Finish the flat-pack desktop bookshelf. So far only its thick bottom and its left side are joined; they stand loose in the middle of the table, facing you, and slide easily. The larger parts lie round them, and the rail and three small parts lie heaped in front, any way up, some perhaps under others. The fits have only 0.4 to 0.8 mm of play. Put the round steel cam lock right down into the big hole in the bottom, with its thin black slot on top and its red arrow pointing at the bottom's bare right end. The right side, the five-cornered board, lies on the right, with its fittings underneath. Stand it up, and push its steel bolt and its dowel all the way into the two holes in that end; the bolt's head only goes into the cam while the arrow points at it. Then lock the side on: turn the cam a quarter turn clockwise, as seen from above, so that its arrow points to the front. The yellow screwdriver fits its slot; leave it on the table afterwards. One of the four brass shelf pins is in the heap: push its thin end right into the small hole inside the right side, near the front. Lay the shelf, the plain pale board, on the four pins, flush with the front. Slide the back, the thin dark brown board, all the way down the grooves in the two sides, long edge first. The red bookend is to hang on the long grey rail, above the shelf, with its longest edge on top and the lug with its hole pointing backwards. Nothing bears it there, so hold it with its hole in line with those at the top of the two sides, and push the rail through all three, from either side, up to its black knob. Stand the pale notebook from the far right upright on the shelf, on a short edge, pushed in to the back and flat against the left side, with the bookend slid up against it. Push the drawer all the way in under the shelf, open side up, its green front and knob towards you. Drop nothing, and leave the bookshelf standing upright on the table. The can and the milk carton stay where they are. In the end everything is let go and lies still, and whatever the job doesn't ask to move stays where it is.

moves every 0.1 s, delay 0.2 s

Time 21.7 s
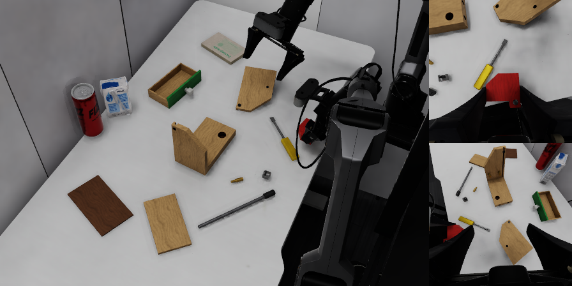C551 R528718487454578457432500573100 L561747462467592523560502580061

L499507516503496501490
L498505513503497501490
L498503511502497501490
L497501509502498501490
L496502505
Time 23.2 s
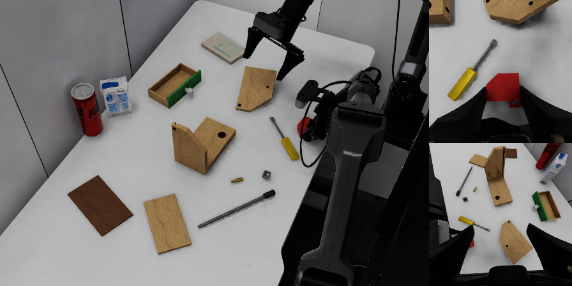C551 R528718487454578457432500573100 L561754468464590524556500583061

L499498501
L500498501
L500498501
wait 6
L501499500500500500515
L501499500500500500515
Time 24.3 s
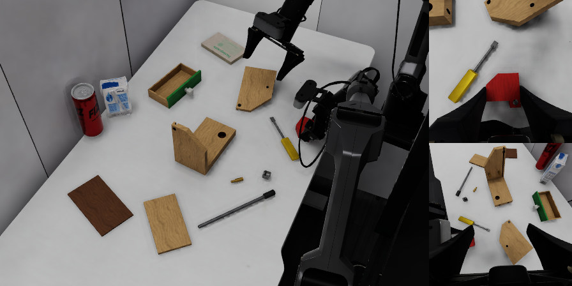C551 R528718487454578457432500573100 L560755469464590524556500583061

L501499501500500500510
hold
hold
hold
hold
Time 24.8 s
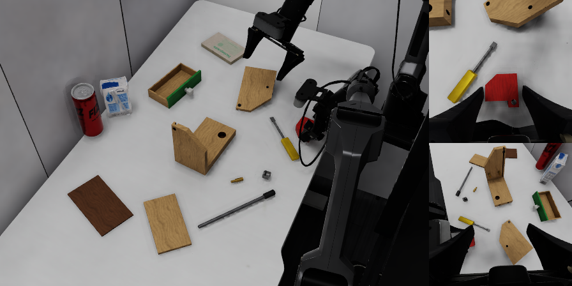C551 R528718487454578457432500573100 L561754469464590525556499583074

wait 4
R500500501500500500460 L505489495
R500500501500500500460 L509478491
R500500500500500500460 L501470483500503501500
R500500500500499500471 L490468476500506501500
R500500500500499500484 L483473474501506501500
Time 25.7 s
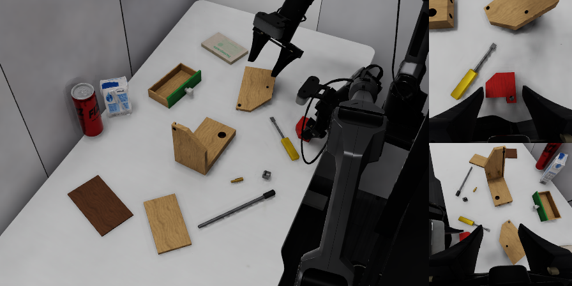C551 R528718487454578457432500573046 L562747466464590526557499582074

L478476476502508502500
L475476477504509502500
L473475476504510502500
L481483484503507502500
R502504491500505499500 L481484484503507502500
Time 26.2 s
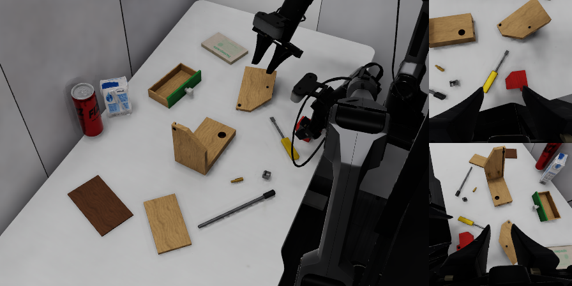C551 R528718487454578457431500573036 L554737456465588532565498576074

R502508483500510498500 L478483480503509502500
R503511478500515497500 L473480476503510502500
R501507485500513498500 L479485483502508502500
R501506486500513498500 L479486483502508502500
R501507483501514498500 L476485480503510502500
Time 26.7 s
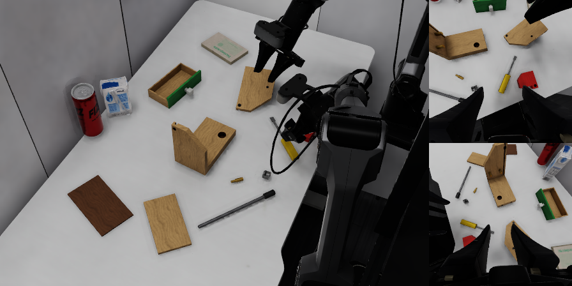C551 R529722481453579461439502579036 L545729448467586538572497569074

R502510479501516498500 L471483476503511502500
R502508486501512499500 L479487483503508502500
R502508487501512499500 L478489483503509502500
R503508485502513498500 L476489480503510502500
R503509481501516498500 L470487477503512502500
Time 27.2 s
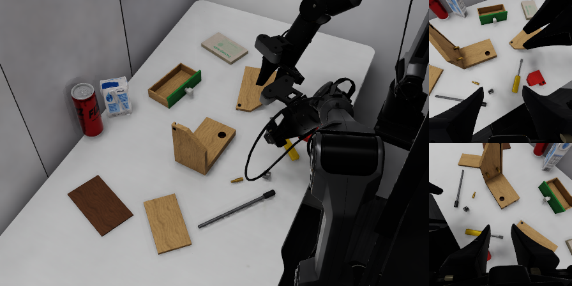C551 R530725473450581468452505588036 L536723441470584545580496560074

R503506487501512499500 L479491483503508501500
R502506488501512499500 L478493483503509501500
R502507484502512499500 L475494482504510501500
R502509481502515499500 L469493479504512502500
R501506487501512500500 L478495484504509501500
